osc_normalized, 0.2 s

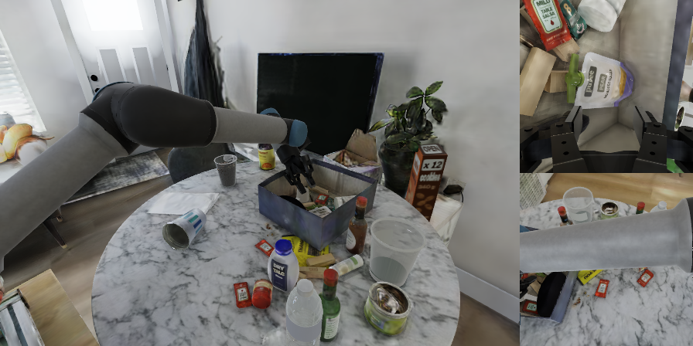R 801 -52 114, -21 -70 -68, -11 -68 73, 47. Camera 150 -422 551, 67 59 -46, 64 -77 -5

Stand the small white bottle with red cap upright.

[-0.025, -0.081, 0.033, 0.077, 0.066, 0.118, -0.10]
